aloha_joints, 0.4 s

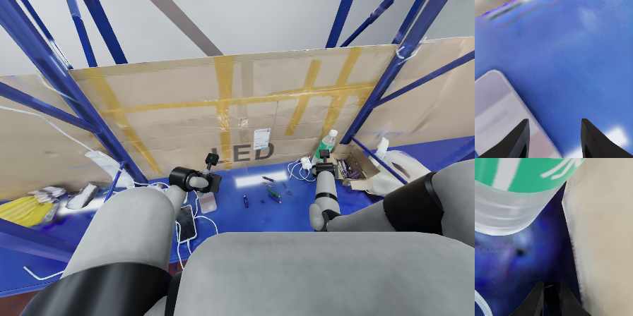R joints -3 -7 26 -80 -33 40 -5, 573 -404 16, 54 -46 -71, -27 -89 37, 9. L joints 19 34 -3 -141 38 73 13, 442 166 111, 53 -18 -83, -29 -96 2, 32. Torso joints 696. Base. Camera 66 62 652, 70 1 -72, 0 -100 -1
[0.327, 0.592, -0.047, -2.467, 0.655, 1.281, 0.235, 0.35, -0.057, -0.119, 0.457, -1.396, -0.575, 0.693, -0.090, 0.11, 0.696, 0.000, 0.000, 0.000]

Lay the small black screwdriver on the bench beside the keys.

[0.327, 0.592, -0.047, -2.467, 0.655, 1.281, 0.235, 0.36, -0.026, -0.125, 0.448, -1.445, -0.575, 0.711, -0.095, 0.05, 0.696, 0.000, 0.000, 0.000]
